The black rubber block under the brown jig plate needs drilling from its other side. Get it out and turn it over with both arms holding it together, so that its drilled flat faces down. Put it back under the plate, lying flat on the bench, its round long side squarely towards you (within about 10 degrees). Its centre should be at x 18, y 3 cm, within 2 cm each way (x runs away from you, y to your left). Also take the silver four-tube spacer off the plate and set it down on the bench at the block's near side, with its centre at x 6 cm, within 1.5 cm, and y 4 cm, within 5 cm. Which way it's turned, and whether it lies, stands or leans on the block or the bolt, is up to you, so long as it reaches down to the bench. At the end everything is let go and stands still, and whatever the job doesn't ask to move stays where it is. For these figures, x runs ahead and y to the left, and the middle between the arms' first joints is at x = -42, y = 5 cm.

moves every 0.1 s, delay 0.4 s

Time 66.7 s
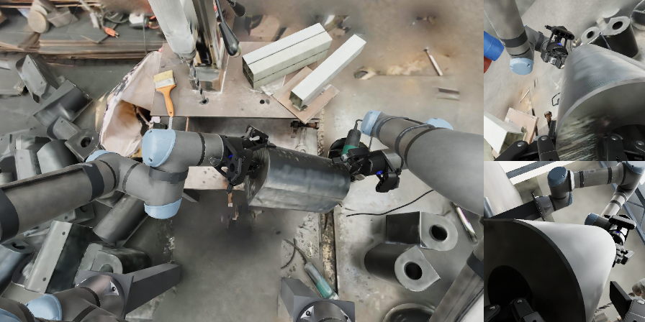C572 R552688304402488482504408539082 L509664309577562516465561429048

R501493500500501497500 L500492502501500496490
R502489500500501496500 L500491503501500495490
R502484500500501493500 L498491503501500492490
R503481500500501492500 L497491504500500491490
R502478499500501491500 L496489504499500489490
R502477499500501491500 L496488505498500488490
R500477499500502492500 L494489506496499490490
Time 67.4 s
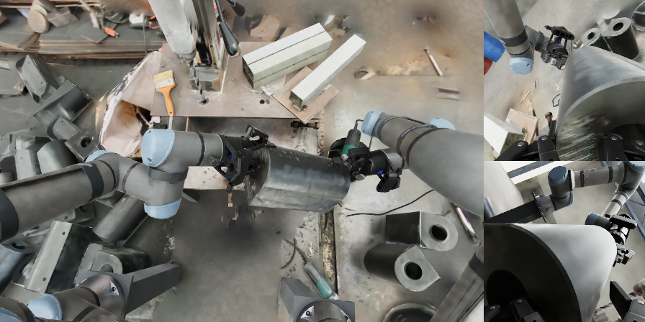C572 R552687304402489482503408539082 L509663309577562516466561429047

R499478499501502493500 L493490507494499492490
R495480500501502494500 L490492509492498494490
R493483500502502496500 L487493510490497495490
R493487500502502497500 L489495508491498497490
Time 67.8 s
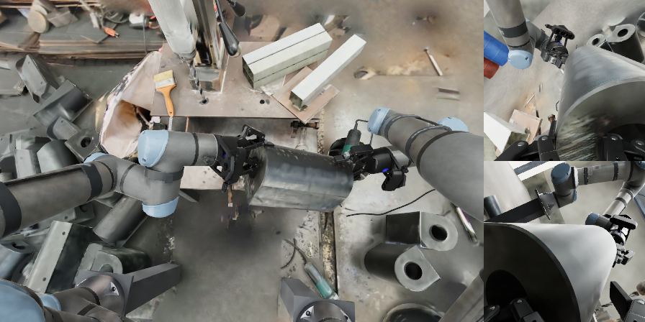C572 R552684304402495482497408539082 L508663310581557515470562428047

R492489501502502498500 L489495509491498498490
R491491502 L489494508492498498490
R492492502 L490495508493498499490
R492493502 L490495508493497499490
